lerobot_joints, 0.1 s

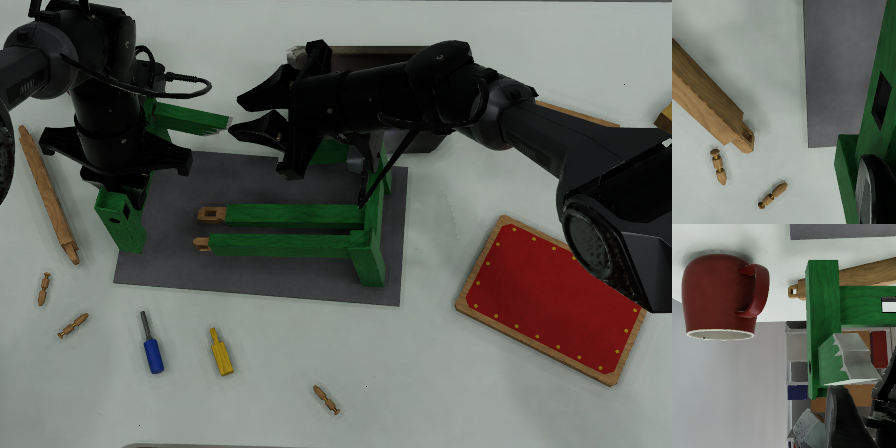R joints 28 153 -109 83 41 65, 442 121 154, 14 84 -52, -99 17 0, 29. L joints -9 136 -88 2 58 -2, 381 244 102, -17 1 -99, -15 -99 1, 14. Camera -23 23 955, 40 1 -92, 2 -100 0
{"right_j1.pos": 27.8, "right_j2.pos": 152.7, "right_j3.pos": -108.6, "right_j4.pos": 83.0, "right_j5.pos": 40.9, "right_j6.pos": 65.0, "right_grip.pos": 29, "left_j1.pos": -8.6, "left_j2.pos": 135.5, "left_j3.pos": -88.1, "left_j4.pos": 1.9, "left_j5.pos": 58.3, "left_j6.pos": -2.4, "left_grip.pos": 14}

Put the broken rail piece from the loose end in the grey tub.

{"right_j1.pos": 29.7, "right_j2.pos": 154.9, "right_j3.pos": -113.1, "right_j4.pos": 81.0, "right_j5.pos": 39.3, "right_j6.pos": 69.3, "right_grip.pos": 28, "left_j1.pos": -8.6, "left_j2.pos": 135.5, "left_j3.pos": -88.1, "left_j4.pos": 1.9, "left_j5.pos": 58.3, "left_j6.pos": -2.4, "left_grip.pos": 0}
